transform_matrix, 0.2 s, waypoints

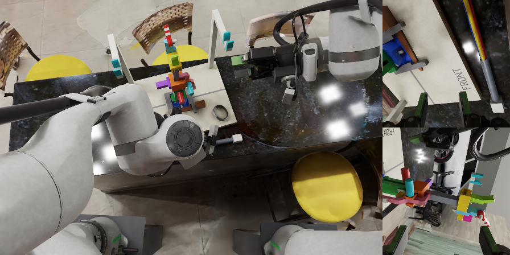R 467 -87 273, -8 97 -24, -15 22 96, 83. L 331 86 134, 35 17 -92, -94 14 -33, 38. Camera 75 5 917, 32 2 -95, 4 -100 -1
right matrix: -0.985 -0.152 -0.078 0.467 -0.111 0.224 0.968 -0.087 -0.130 0.963 -0.238 0.273; gripper: 0.083
left matrix: -0.075 -0.935 0.347 0.331 -0.975 0.141 0.170 0.086 -0.207 -0.325 -0.923 0.134; gripper: 0.038

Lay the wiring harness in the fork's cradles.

right matrix: -0.984 -0.158 -0.083 0.467 -0.117 0.221 0.968 -0.088 -0.134 0.962 -0.236 0.273; gripper: 0.082
left matrix: 0.129 -0.986 0.109 0.305 -0.991 -0.125 0.045 0.100 -0.031 -0.114 -0.993 0.104
